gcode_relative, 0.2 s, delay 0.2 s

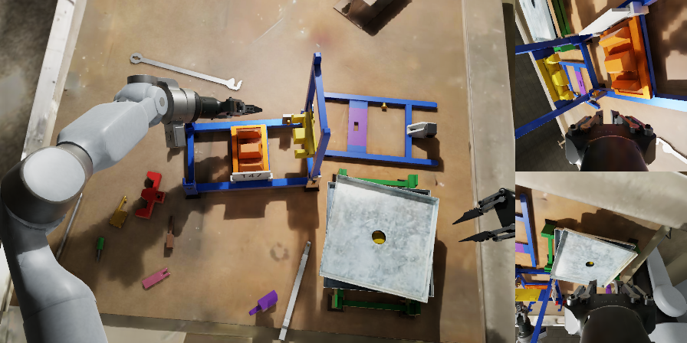R 385 -320 217, -22 61 -76, -96 -28 5, 33. L 669 102 90, 29 -76 -58, 18 64 -75, 15. Camera 156 56 1149, 32 3 -95, 8 -100 0

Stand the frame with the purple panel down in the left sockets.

T1 G91 G1 X0.0 Y0.0 Z0.0 A0.0 B0.0 C0.0 S32.8
T2 G91 G1 X25.8 Y16.1 Z-9.6 A11.3 B-4.2 C1.0 S14.7
